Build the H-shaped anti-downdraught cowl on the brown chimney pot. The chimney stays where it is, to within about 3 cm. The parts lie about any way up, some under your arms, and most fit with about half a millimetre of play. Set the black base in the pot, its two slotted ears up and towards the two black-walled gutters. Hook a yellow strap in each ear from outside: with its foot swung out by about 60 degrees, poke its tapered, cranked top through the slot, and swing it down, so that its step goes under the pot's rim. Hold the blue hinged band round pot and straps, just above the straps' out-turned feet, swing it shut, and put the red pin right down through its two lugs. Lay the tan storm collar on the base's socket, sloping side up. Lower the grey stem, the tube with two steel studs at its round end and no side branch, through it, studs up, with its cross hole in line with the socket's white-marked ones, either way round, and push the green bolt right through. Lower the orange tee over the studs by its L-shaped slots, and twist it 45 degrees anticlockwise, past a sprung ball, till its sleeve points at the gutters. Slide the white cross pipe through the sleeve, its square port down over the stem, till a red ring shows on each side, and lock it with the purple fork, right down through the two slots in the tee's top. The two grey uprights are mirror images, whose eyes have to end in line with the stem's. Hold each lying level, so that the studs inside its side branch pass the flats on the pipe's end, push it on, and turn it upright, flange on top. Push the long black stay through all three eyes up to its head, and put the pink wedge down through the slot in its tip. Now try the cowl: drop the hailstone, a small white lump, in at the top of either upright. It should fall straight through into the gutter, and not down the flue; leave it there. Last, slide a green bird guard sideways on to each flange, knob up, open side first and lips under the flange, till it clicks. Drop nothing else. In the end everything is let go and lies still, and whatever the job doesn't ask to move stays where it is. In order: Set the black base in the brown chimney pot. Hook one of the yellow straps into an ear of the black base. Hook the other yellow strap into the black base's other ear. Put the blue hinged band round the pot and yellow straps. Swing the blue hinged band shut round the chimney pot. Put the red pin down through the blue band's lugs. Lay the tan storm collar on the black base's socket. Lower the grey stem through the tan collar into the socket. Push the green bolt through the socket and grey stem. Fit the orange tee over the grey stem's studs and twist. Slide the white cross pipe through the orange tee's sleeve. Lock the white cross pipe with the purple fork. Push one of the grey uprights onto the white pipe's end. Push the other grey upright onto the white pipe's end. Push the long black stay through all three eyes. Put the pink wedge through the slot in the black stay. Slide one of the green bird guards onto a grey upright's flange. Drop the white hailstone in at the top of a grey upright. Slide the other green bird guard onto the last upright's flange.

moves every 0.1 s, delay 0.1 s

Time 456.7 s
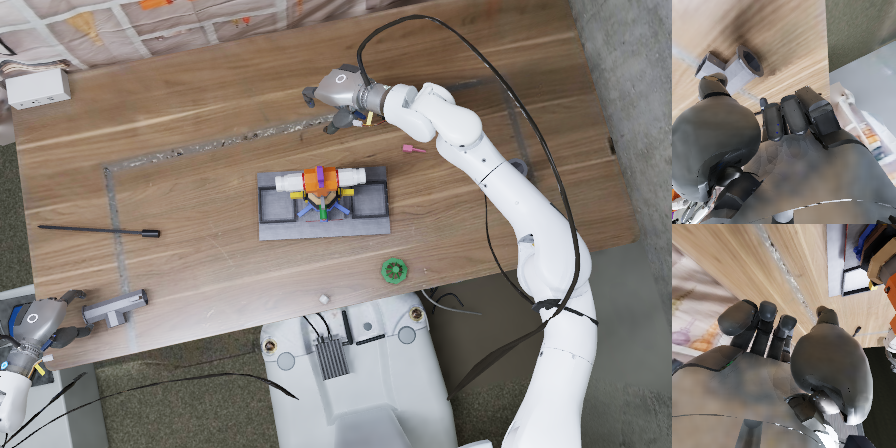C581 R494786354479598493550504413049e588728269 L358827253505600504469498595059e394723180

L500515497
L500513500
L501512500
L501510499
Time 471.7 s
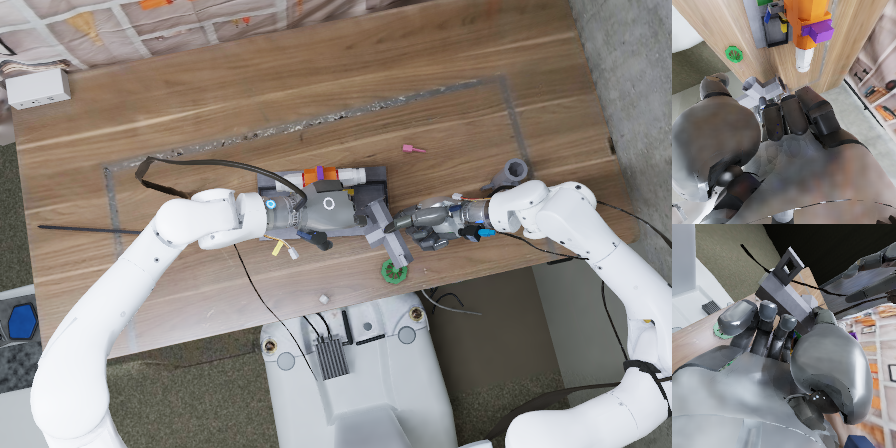C581 R529780293411513457493401486038e633730237 L505766289505600505583493556054e417687224

R526498530499509497490 L515514480494495498500
R523499532499510497490 L518519480494494498500
R520498532499510497490 L519523479493494498500
R512499534498512496490 L521525481493494498500
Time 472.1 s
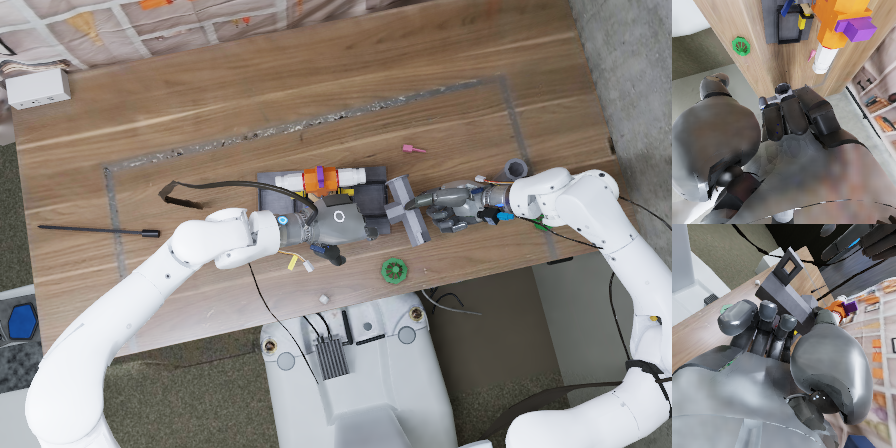C581 R539781305407516468486402489038e633729238 L511771282508600498578495563054e415688223

R506499537498513496490 L522528485493494498500
R502498532498511497490 L520525487494496498500e501517509
R492498522498508497490 L514519490495497498500e500515507
R483498514499506498490 L511512494497498498500
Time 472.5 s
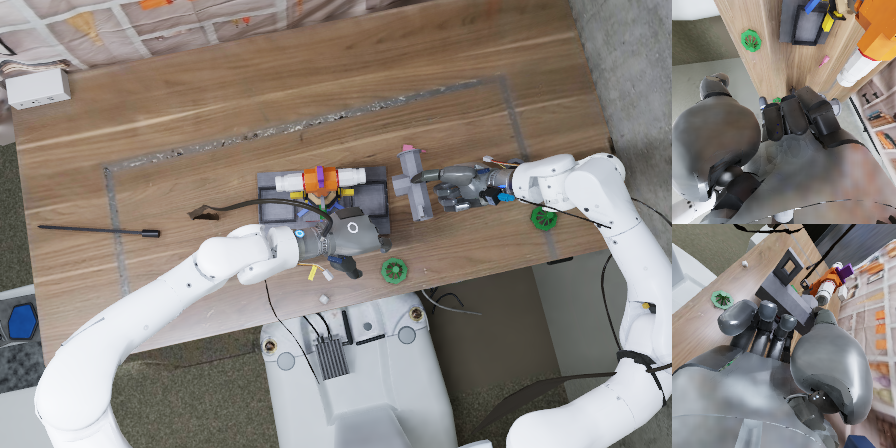C581 R542781317404521483479402495038e630730242 L518781278511599490572499569054e416692225

R480498510499505499490 L509509496498498499500
R485500509499504498490 L508508495
R489500507499503499490e496493507 L506506496499499499500
R490499504e498492504 L504503497
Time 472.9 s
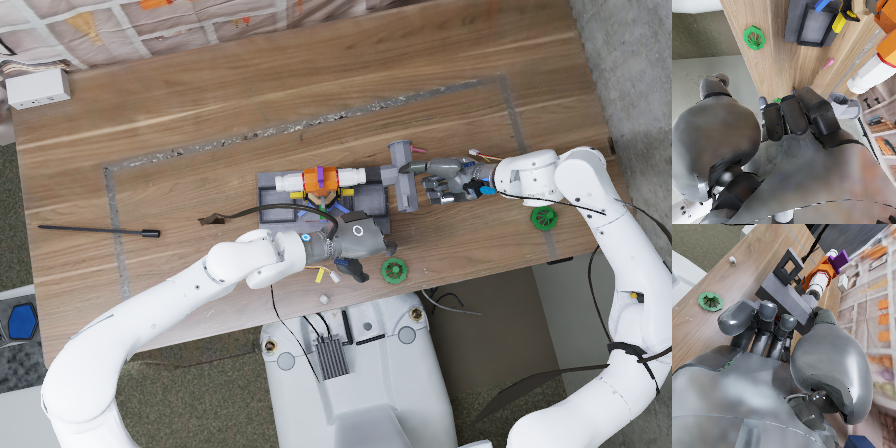C581 R536781321403523489477403498038e627730246 L521784276512599488571500571054e416695226

R492500501 L502502498
R493500499
R491499499
R491499499
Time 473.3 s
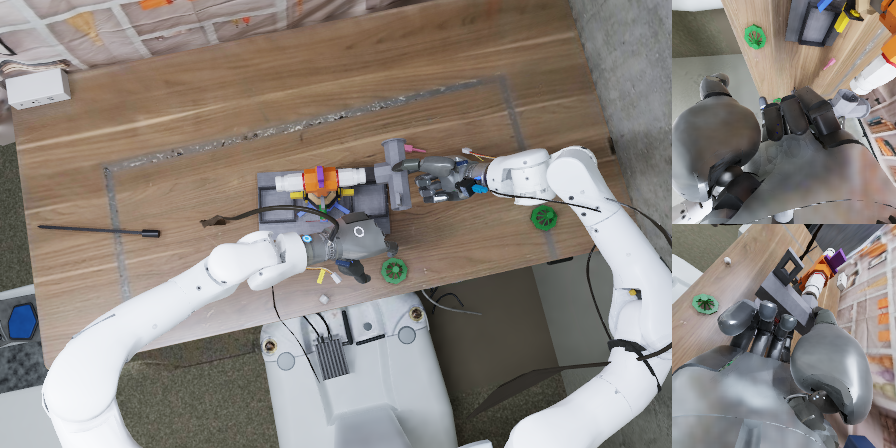C581 R533781322403523490477403499038e626729247 L521784276513598488570500571054e416695227

R492499499
R495499499
R497499500
hold
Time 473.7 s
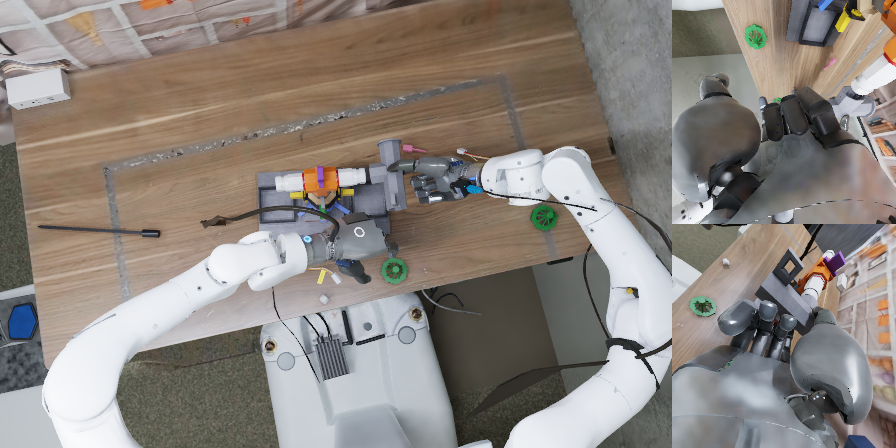C581 R531781322403523490477403499037e625729248 L522785276513598488570500571054e416695227

hold
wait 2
R497499500501501500490
R494499499502501500490
R494501497
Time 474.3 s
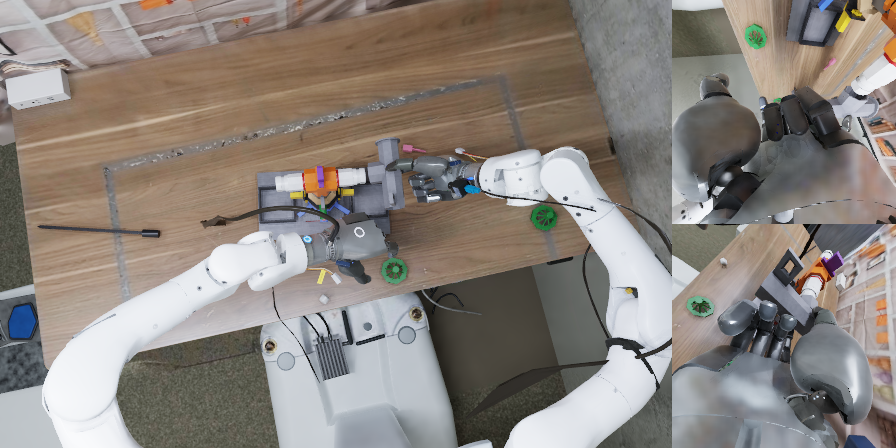C581 R529780322403523491477403498037e625729248 L522785276513598488570500571054e416695227

R495502498
R497502499
R497503499
R498504499500500501490
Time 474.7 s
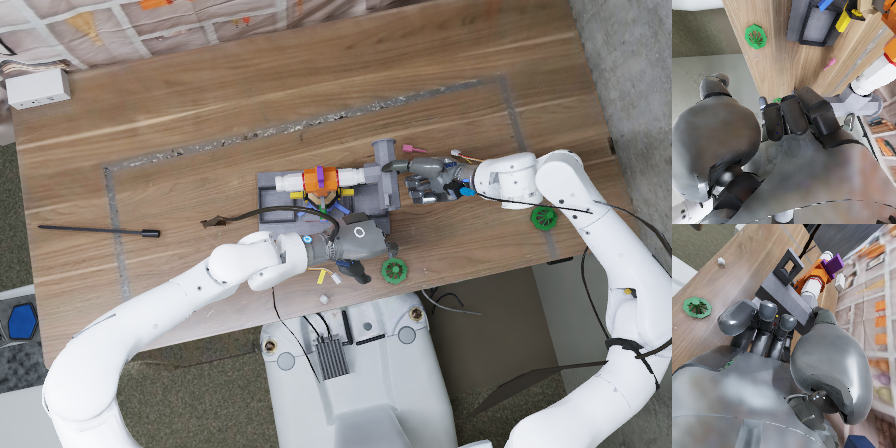C581 R528780322403523491477403497037e625730248 L522785276513598488570500571054e416695227

R498505498
R499504498
hold
hold
